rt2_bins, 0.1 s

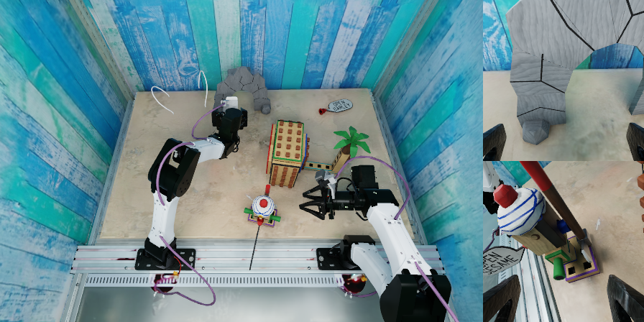R 150 -154 153, 16 91 -39, 82 -34 -47, 60. L 548 95 120, 95 6 -30, 5 -100 -5, 90. Camera -152 25 943, 49 2 -87, 0 -100 -2

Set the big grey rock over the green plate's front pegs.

0 128 128 128 128 128 128 86 130 129 126 128 127 129 0
